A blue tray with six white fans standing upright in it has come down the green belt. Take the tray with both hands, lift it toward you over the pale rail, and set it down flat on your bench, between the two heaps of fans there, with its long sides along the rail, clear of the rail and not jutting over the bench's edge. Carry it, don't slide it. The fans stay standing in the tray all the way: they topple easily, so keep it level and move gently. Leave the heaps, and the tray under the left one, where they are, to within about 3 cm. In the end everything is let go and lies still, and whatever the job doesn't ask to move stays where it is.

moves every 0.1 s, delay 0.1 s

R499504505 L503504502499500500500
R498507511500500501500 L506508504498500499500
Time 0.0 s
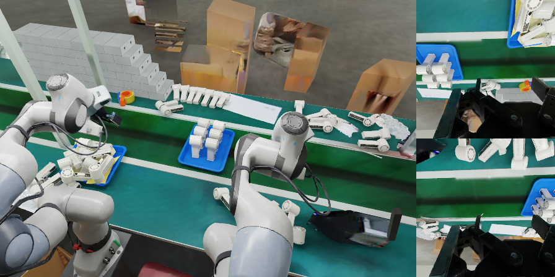C544 R566687416512588545403500526087e515643276 L397685458510588546403498524088e376643310

R495515523499500503494 L513516509496501499494
R493521535499500504494 L519522515495501498494
R492523538499500505494 L523523517494502497494
R491526543498500506494 L528525520494501496494
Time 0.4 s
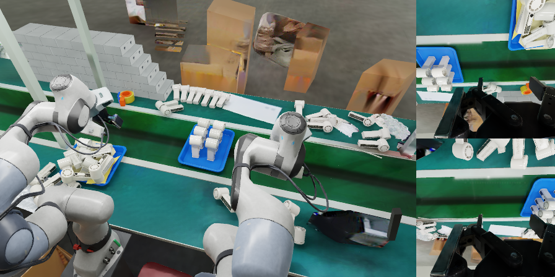C544 R564692422511589545403499525082e518639280 L399690460510590542403499525082e376640314

R491526545498501506494 L530525521493501495494
R491524547499501507494 L531525522493501495494
R493515538499501505500 L525517518494500496500
R494513539499501505495 L525515519494500496495
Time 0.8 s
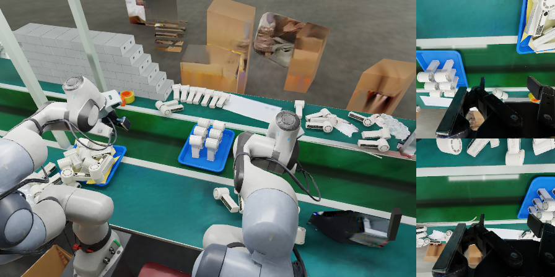C544 R562701433506590543403495523076e523630291 L405699464513592537404503527076e376633322

R494513542499502506495 L525515521494500496495
R493516547499502506495 L528517523494500495495
R495513538499502505500 L524513520495500496500
R495515541499501505495 L525515521495500496495
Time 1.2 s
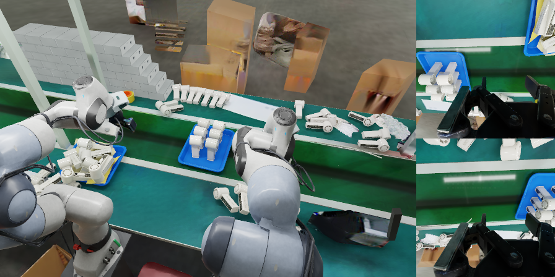C544 R559706442503591542403493523071e527624302 L410705469515594532404506528071e376627332

R495516543499501506495 L526516522494500496495
R494518548500501506495 L528519524494500495495
R496513539500501505500 L523514520495499496500
R497515541499501504495 L524516522495499496495
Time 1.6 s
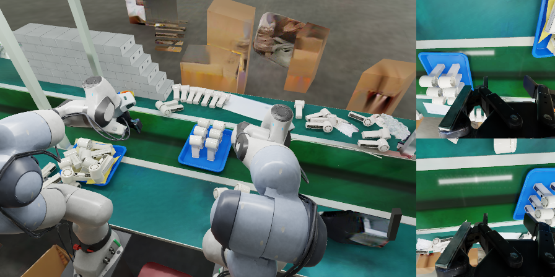C544 R557712452499591541404489524066e531619315 L415710473517595527405509528066e378623342

R497517543499501505495 L525517523494500496495
R496518548499500505495 L527519524494500495495
R497514540500500504500 L523514521495500496500
R498516542500499503495 L523516523495500496495
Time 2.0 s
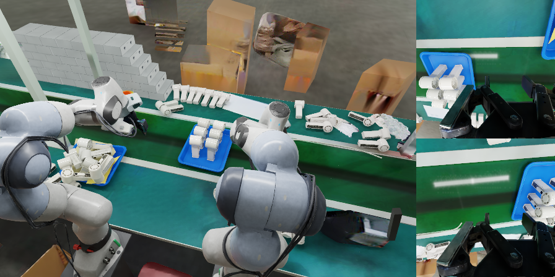C544 R555717461496592540404485525061e533617328 L420716477519596522405512528061e380619352

R497518544500499504495 L524518523495501496495
R496519548500499504495 L527520525494501495495
R498515540500499503500 L522516521496502496500
R499517542500499503495 L522518523496502496495
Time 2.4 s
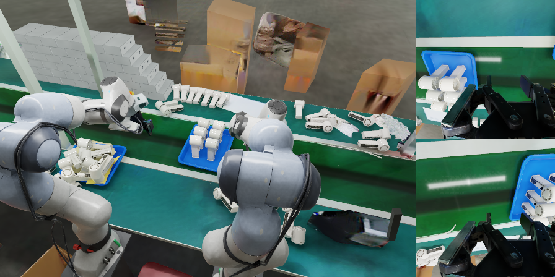C544 R553723471492592539405482525056e534618341 L426722481521596517405516527056e383618363

R498518544500499503495 L523519524495502496495
R497520548500499504495 L526521525495502496495
R498515540500499503500 L521516522496502497500
R497518542500499503494 L522518523496502497494
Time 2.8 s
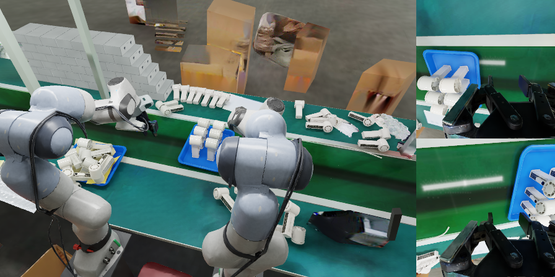C544 R552729480489592538406478525051e533620353 L431728486523597511406520527051e387617373

R496519544500498503494 L524520523495502496494
R494521548500498504494 L526522524494502496495
R495516539500498504500 L521517520496502497500
R493519541499498504494 L522519520495502497494
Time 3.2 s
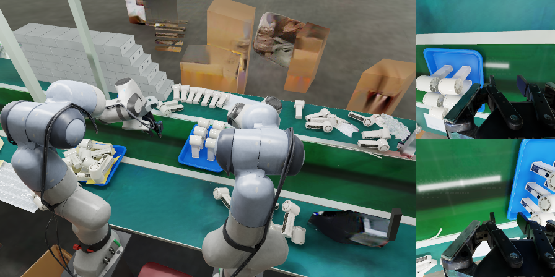C544 R550735490487592537406476525045e532623365 L436734491525597507406522527045e392618383

R493520542499498505494 L524521520494503496494
R491522546499498506495 L526523521493503495494
R494516538500498505500 L521518517494502496500
R495519540500499506500 L522520518494502496500
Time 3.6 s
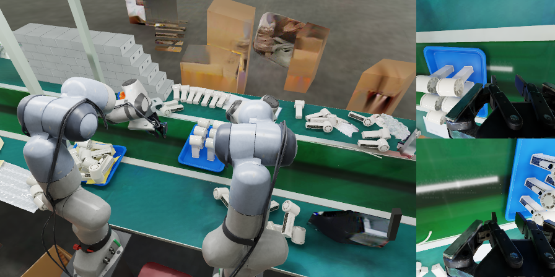C544 R548742500483592535407474525039e532629376 L441741495527596502407526527039e396621392

R494521541500499506500 L525522517493502496500
R492524545499498507500 L528524518492503495500
R494518537500498506500 L524519515494503496500
R493521539500498507500 L525522515493503496500
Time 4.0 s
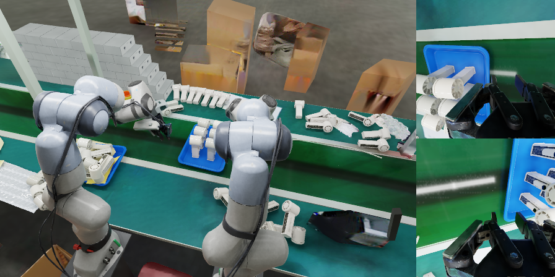C544 R546748508480592534408470525039e532635385 L445748498529595495408530526039e401625401

R492523539500498507500 L526524514492503495500
R491524540500498508500 L526525513492503494500
R492520536500498507500 L523522513493502495500
R493519532500498507500 L520521511494502495500
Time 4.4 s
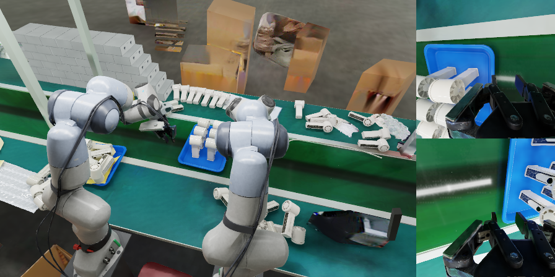C544 R543756516475591532409466525039e533643393 L451755500531594488409533526039e405630410

R493516527500499506500 L517517509494502495500
R493513524501499506500 L515513507494502494500
R493510521501499506500 L513510506495502494500
R494507518501499506500 L512508506495501495500
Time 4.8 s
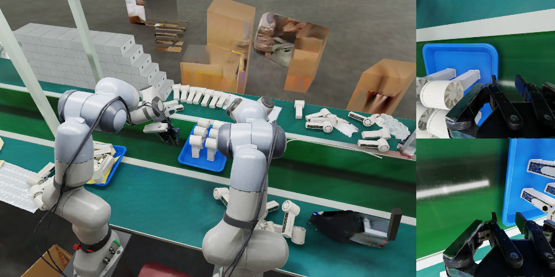C544 R542762521472591531410464525039e534649399 L454761501533593483410536525039e408634415

R495505516501499506500 L511506505496501495500
R497502514501499505500 L510503505497501496500
R496502513501499505500 L510503504497501496500
R495502512501499505500 L510504503497501495500
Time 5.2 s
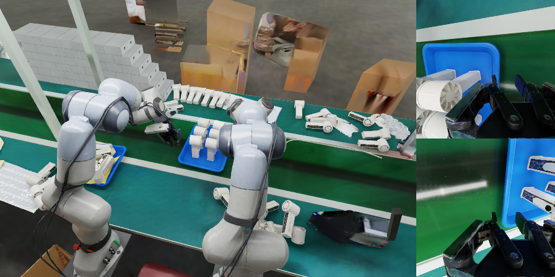C544 R541764523470590530411462526039e535652401 L455763502533592480411538525039e409637418

R494504512501499505500 L510505502497501495500
R495504511501499504500 L509505502497501495500
R496502510501499504500 L507502503497501496500
R497499509501499504500 L507500504498500496500
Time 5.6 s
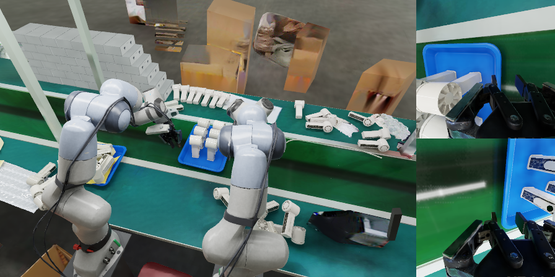C544 R540766524469590530412461526039e535654402 L456765501534591478411539524039e409638420

R498497508502499504500 L506498504499500496500
R498496508502499503500 L506497504499500496500
R498496507502499503500 L506497503499500496500
R498497506 L505498503499500497500
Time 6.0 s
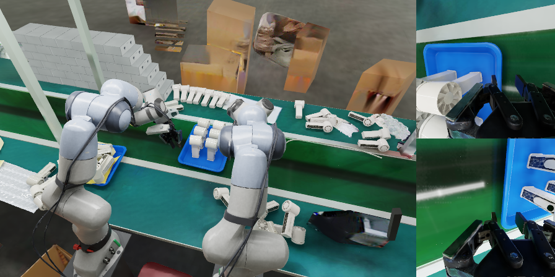C544 R540765525467589531412459525039e536655403 L457765502536591477412541524039e409639420

R499499504 L503499502
R500500503 L502500501
R500501501
hold
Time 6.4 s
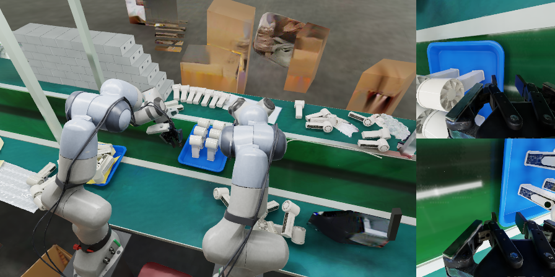C544 R540765527466589531413458524039e537656403 L458765502537590477413542524039e409639421

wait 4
R497504502 L501504499
R495508504 L504508498
R491516508 L507516496
R490521511 L509522496
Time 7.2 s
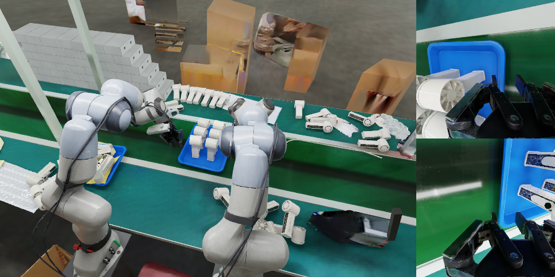C544 R538766527465589531413457524039e537657404 L459766501538589476413543523039e409640422

R491521512 L509523497
R493521512 L508522498
R495518512 L507519499
R495515511 L506516500
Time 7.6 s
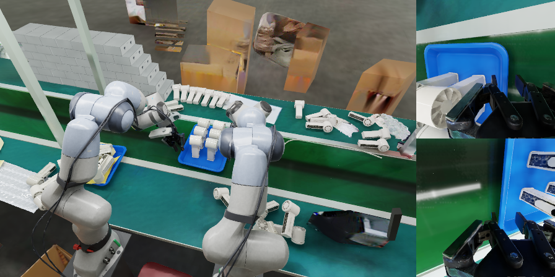C544 R535772528464589530413457523039e536661406 L461772500538589475413543523039e410642424

R496511510 L505512501
R497509509 L504511501
R497508508 L504511501
R497509508 L505511501
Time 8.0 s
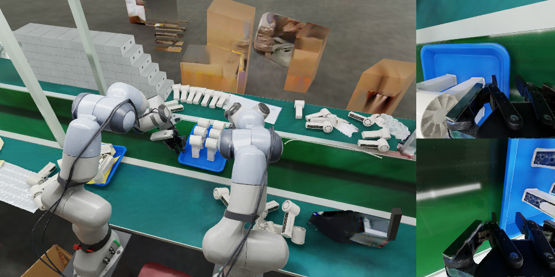C544 R534775530464589530413457523039e536664408 L462775499538589475413544523039e411643425

R498507507 L504509501
R499506506 L503507501
R499504506 L502506502
R500503505500502499488 L502504502503500501488
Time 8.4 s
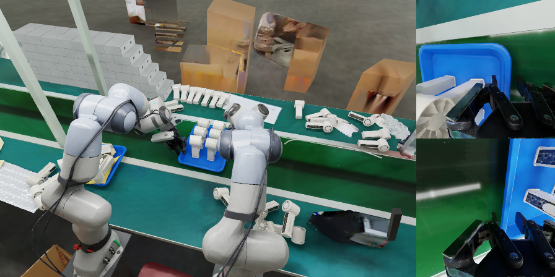C544 R534777530464589530413457523039e536665408 L463776499538589475413544523039e411644425

R499502505500502499488 L502504503503500501488
R499502504500502499480 L502504502502500501481
R499502504500502499491 L502504502502500501492
R499502503500502499485 L502504501502500501485
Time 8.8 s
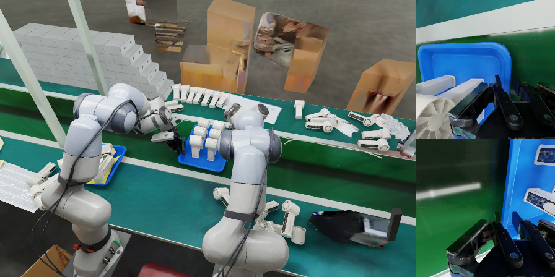C544 R534777531464588530413457522020e536666409 L463777499538589475413543524020e412644425

R499502503500502499493 L501503501502500501492
R500502503500503499488 L500502500501500501488
R501502502500502499494 L499501499500500500495
R501501501500501499487 L497500499500500500488
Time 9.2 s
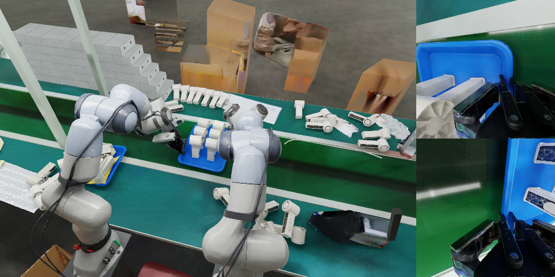C544 R533778532465588531413457524008e535666409 L464778500537590477413542524008e412645425

R501501500500500499491 L498500498500500500491
R501501500500500499492 L498499498500500500492
R501501500500500499493 L499499498500500500492
L499499498
L499499498
L499499498
L499499498
L499499498
L499499498
L499499498
L499499498
L499499498
L498499498
L498499498
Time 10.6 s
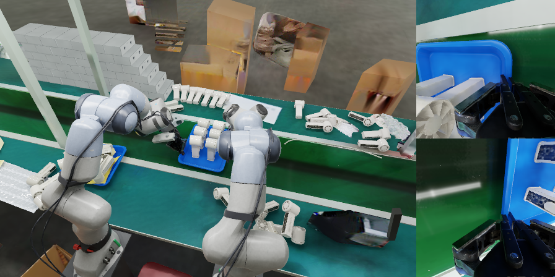C544 R533778532465589531413457524007e535666409 L464778500538590477413543524007e412645425

L499499498
L499499498
L499499498
L499499498
L498499498
R501497500 L499496499
R500493500 L500493500
R500485500 L500485500
R500477500 L500477500
R500469500 L500469500
R502460500 L502461500
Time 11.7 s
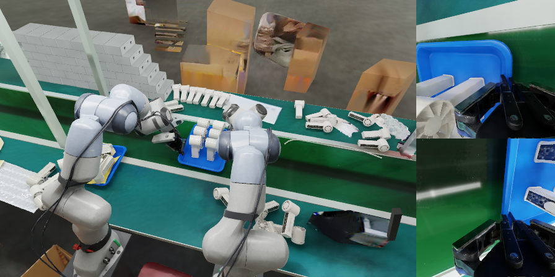C544 R532777532465589531413457524007e535666409 L463777500537590478413542524007e412644424

R504463499 L503464500
R505469497 L504470499
R505477495 L503478499
R504483495 L503484498
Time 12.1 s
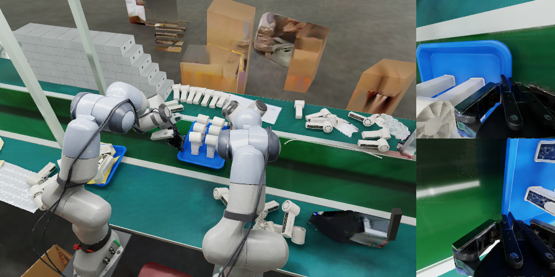C544 R532772533465588532413457524007e534664408 L463771500539590478413543524007e411641422

R504485494 L502488499
R504485495 L501492501
R503487495 L500496502
R502491495 L499500503
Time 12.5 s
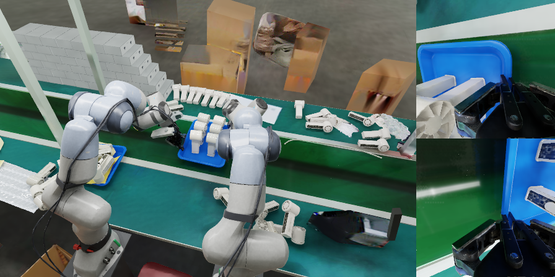C544 R533769533466589531412458524007e534662407 L464767499538590477413543524007e411639421

R501495496 L499504503
R501499497 L498506503
R500500499 L499506504
L499506504
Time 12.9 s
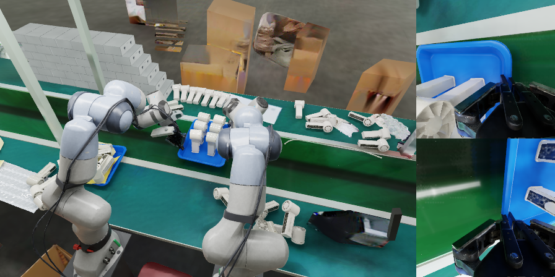C544 R533768532466589531412458524007e534661406 L464766498537590476413543525007e410639420

L499506505
L499506505
L499505505
L499504505
L500502505
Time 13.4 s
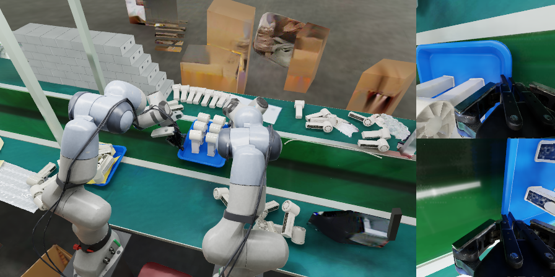C544 R533768531466589531412458525007e534661406 L464768499537590476413543524007e411640421

L500500504
L500499503
L500498502
L500498502
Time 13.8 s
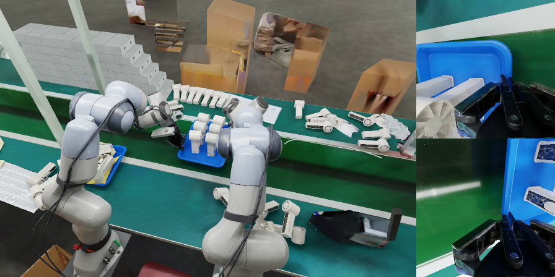C544 R533768531466589531413458525007e534660406 L464768499537590476413542524007e411640422

L500498502
L500498501
L501498500
L501498500
L501498500
R499501501500498501493 L501497497501499499493
R498501500 L501497495501498499493
R494500500500495501493 L499496489500495500493
R489500499500493501493 L498495481500493500493
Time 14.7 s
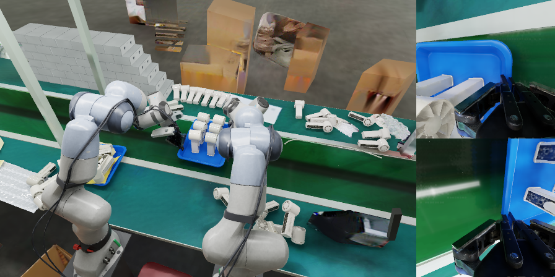C544 R533767532465589531412458523007e535660406 L464768500537590478412542524007e411640421

R482498499499490501493 L496492471500489499492
R476496499499487500493 L495488462500487499492
R469495498499484501493 L495484452500483498492
R463494497500481501492 L495482445500480498492
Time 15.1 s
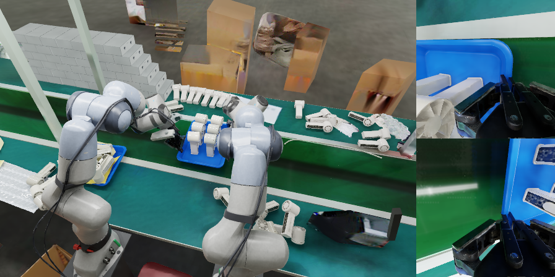C544 R529765531463589527410458514007e535660406 L462769494538591481410541516008e409636417

R470497497500486501493 L497483454500484498492
R467498495499485501493 L498483452500483498492
R465498494499484501493 L499484450500482498492
R472499495499487500493 L502486459501486498492
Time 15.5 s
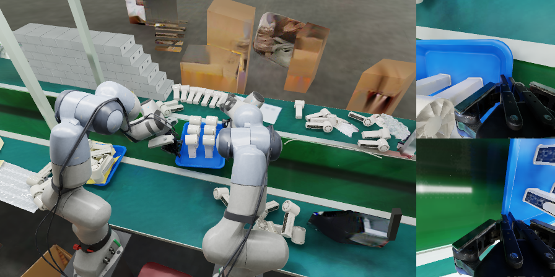C544 R521763530459589521409458500007e534660406 L461766483540591487409541502008e407629408

R466499493499486501493 L501485455501484498492
R462499491499484501493 L500484451501483498492
R467500493499487501493 L501486460501486498492
R462499490499485501493 L500484456501484498492
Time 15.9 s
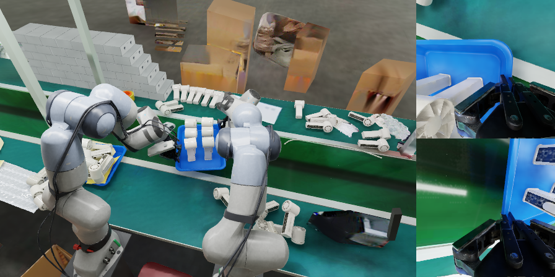C544 R514761527456589515410458488007e533660406 L460765473542591493409541489008e405625400

R457499488499484501493 L500484452501482498492
R465500490499487500493 L501485461501486498492
R460500486499486501493 L501484457500484498492
R456499483499484500493 L501484454500483498492
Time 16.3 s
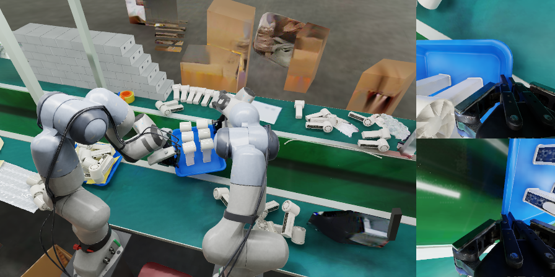C544 R506760525455589509413458476007e532660406 L460764463541591499411540477007e403621391

R451498479499482500493 L502484449501481497492
R446497475499480500493 L502483445501479498492
R457498479499486501493 L501484458501485498492
R457497477499486501493 L501483459502485498492
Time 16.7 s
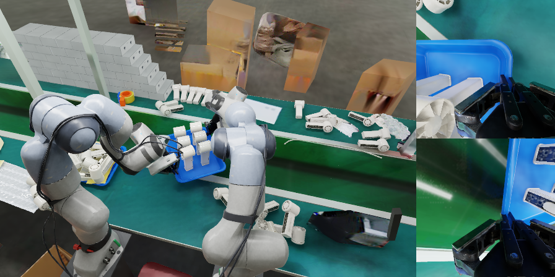C544 R494760520454589502418458461007e529660406 L461763451540591506416539462008e401619383

R458497475499486501493 L501484459502485497492
R467498478499489500493 L501486467502488497492
R464500473498488500493 L501487464501487497492
R461500470498487500493 L500487461501486497492
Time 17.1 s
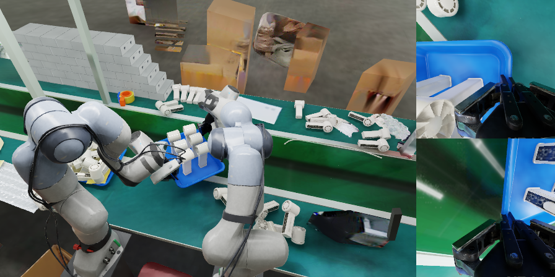C544 R486758516454588496424458451007e527659406 L461761443540591511422540452007e399618376

R468501474498490500493 L499488468501489497492
R465501470498489500493 L499488465502488498492
R463501468499488500493 L498488463502487498492
R460501464499487500493 L499489460502486498492
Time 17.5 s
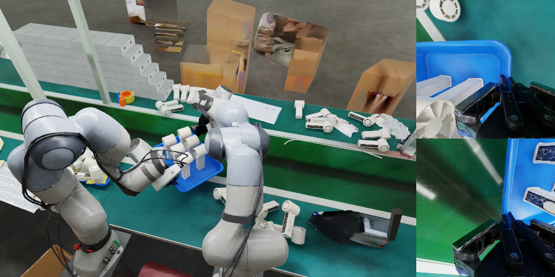C544 R477758510454588490430457442007e524658405 L462761435538591516428540443007e398618371

R458501462499486499493 L498489459502486497492
R460502462499487499493 L498490461502487497492
R462502463499488499493 L497490464502487497492
R465503465499489500493 L497491467502489498492
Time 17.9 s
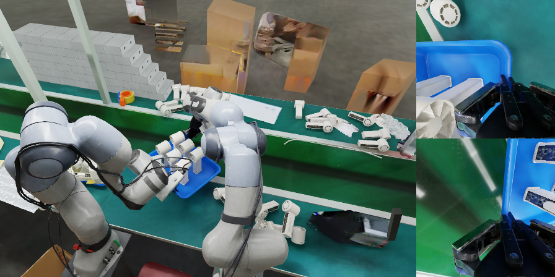C544 R466758501456588483440457433007e521656403 L463761424535591521438540432007e399618366

R468503466499490500493 L498492470503490498492
R470504468500490499493 L499493473503490498492
R470504469500490499493 L499495474503490498492
R470504470501490499493 L498496476503490498492
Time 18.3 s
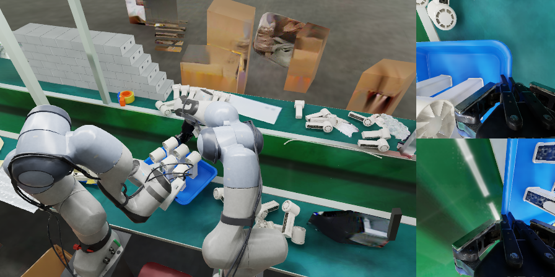C544 R457759492459588477448456427007e518654402 L463761415533591525447540425007e400618361

R469504469501490499493 L498497476503490499492
R468505467501489500493 L498498475503489499492
R467507465501489500493 L499499474503489498492
R466509463501489499493 L499501473503488498492
